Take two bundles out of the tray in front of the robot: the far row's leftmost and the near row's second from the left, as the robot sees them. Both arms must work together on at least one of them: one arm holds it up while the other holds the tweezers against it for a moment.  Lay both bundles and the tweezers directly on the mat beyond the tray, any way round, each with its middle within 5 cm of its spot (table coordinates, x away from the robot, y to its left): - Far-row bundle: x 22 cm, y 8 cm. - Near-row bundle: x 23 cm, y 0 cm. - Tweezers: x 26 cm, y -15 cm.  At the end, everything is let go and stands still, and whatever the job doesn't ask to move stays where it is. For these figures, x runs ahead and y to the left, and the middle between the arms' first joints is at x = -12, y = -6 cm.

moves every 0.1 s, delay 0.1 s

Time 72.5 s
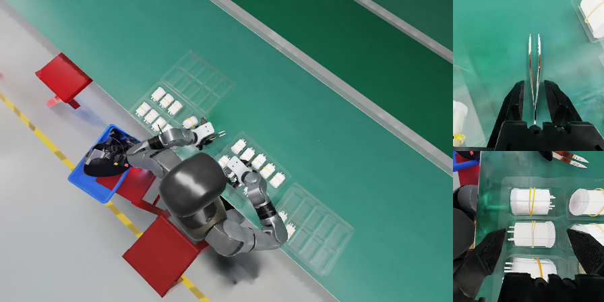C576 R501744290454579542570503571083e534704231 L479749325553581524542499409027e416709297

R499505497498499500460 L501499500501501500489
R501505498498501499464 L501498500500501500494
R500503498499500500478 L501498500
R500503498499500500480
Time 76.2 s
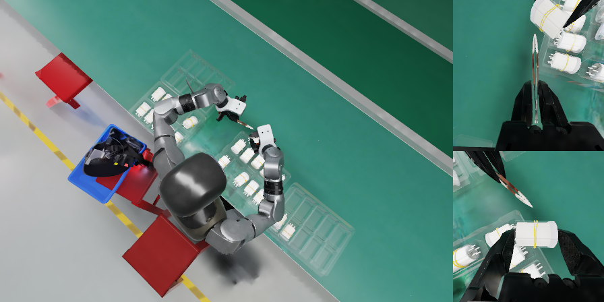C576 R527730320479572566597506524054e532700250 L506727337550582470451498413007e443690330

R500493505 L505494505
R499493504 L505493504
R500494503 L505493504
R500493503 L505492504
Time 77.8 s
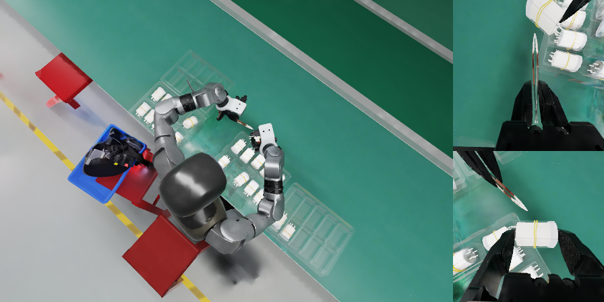C576 R527729321480571567597505523054e531700250 L506728337549582470450498413007e444690330

R499496502 L505493504
R500496502 L505492504
R499496502 L505492504
R499496502 L505492504
R500496502 L506492504
R499497502 L505493504
R499496502 L504494504
R500496502 L504494503
R499497502 L504494503
R499497502 L505494501
R500497502 L505494498
R499496502 L507493495
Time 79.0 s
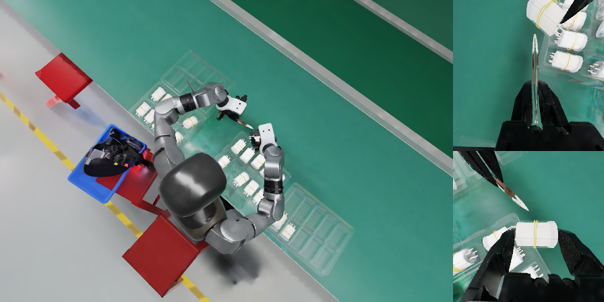C576 R527729321480571567597505523054e531700250 L507727337549582470450498413007e444690330

R499497501 L507493493
R500497501 L507493493
R499497501 L507493492
R499497501 L506494495
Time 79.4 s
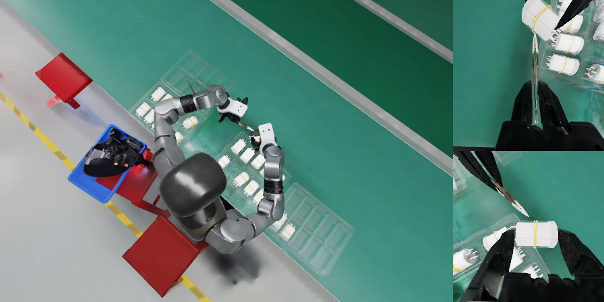C576 R527729321480571567597505523054e531700250 L508727334549582471450499413007e444690330

R500497502 L505494496
R499497501 L504495499
R500497501 L504495500
R500497502 L504495500
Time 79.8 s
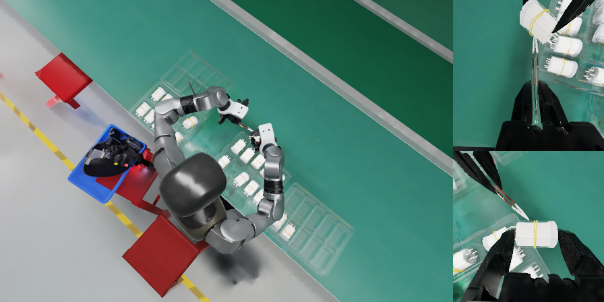C576 R527729321480571567597505523054e531700250 L508727333549582471451499413007e444690330

R499497502 L504495500
R500497502 L504495501
R500496502 L504495500
R499496502 L504495501
R500497502 L504495501
R500497502 L504495500
R500496502 L504495501
R499496502 L504495501
R500496502 L504495501
R499496502 L504495501
R499496502 L504495501
R500496502 L504495501
R499496502 L503496501
R499496502 L503496501
R500497502 L503496501
R499496502 L503496501
R499496502 L503496501
R500496502 L503496501
R499496501 L503496501
R499496502 L503496501
R499496502 L503497501
R500497501 L502498501
R499497501
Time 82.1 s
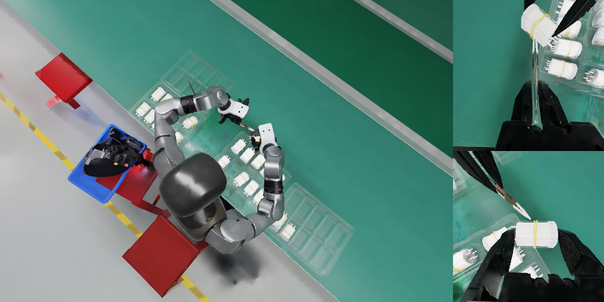C576 R527729321480571567597505523054e531700250 L509726333551581471451500413007e444690330

R499497502
R500496502
R499497501
R499497502
R500496502
R499497501
R499497502
R500497502
R499497501
R499496502
R500496502
R499497501 L500501499
R499497502 L500502498
R500497502 L500503497
R499497501 L499504495
R499496502 L499504496
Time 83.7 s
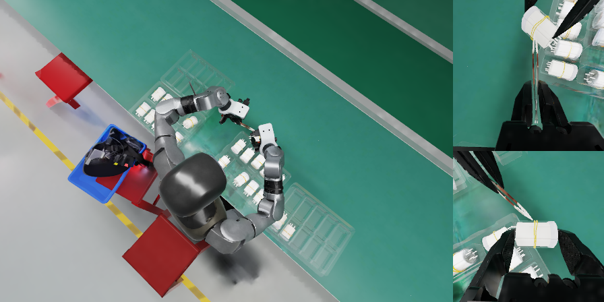C576 R527729321480571567597505523054e531700250 L509726333552581472451500413007e444690330

R500496502 L499504496
R499496502 L499503497
R499496502 L499503497
R500496502 L498503497
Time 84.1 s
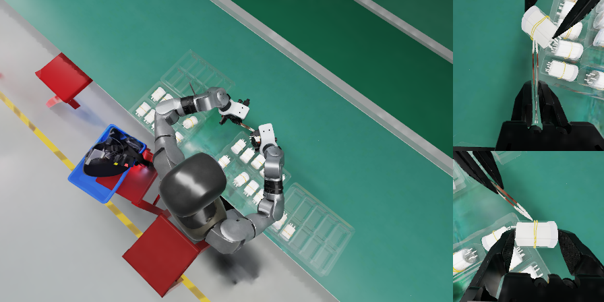C576 R527729321481571567597505522054e531700250 L509726333552581472452501413007e444690330

R499496502 L498503497
R499496502 L498503497
R499496502 L498503497
R499495502 L498503497
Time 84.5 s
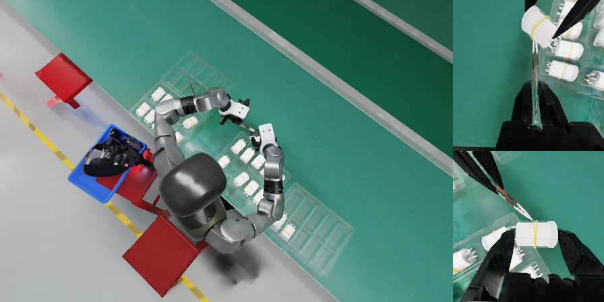C576 R527729321481572567597505522054e531700250 L509726333552581472452501412007e444690330

R499495503 L499503498
R499495503 L498502498
R499495503 L498502498
R499495503 L498502498
R499495503 L498502498
R499495502 L499502498
R499496502 L499502498
R499496502 L498502498
R499496502 L498502498
R499496502 L499502498
R499496502 L499502498
R499496502 L499502499
R499496502 L498502499
R499497502 L498502499
R499497502 L498503498
R499498502 L498503498
R499498502 L498503498
R499498501 L498503498
R499498501 L498503498
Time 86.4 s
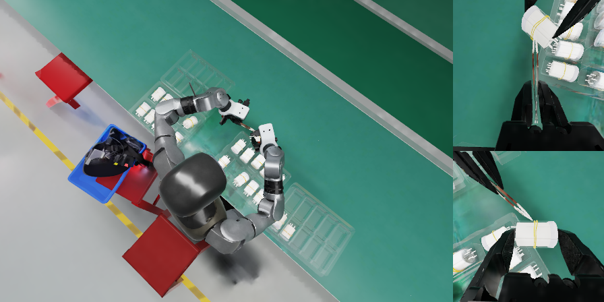C576 R528729321481571567597505522054e531700251 L510726333553581473452502412007e444690330

R500499503500501500490 L495499508
R501499504500502500490 L491495518
R506501506498507499490 L484495526
R510507505495512500490 L480497529
R517515504490519501490 L484496524
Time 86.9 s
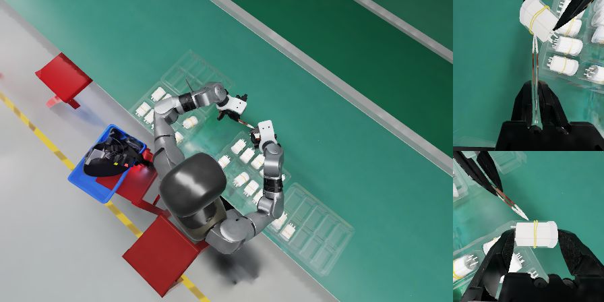C576 R527725324482569570598503521054e530699253 L506725337551580470451498413007e444689330

R522518505488523500490 L489496518
R523526507487524500490 L494498511
R523536506487524500490 L497499508
R517548500489517500490 L498499505
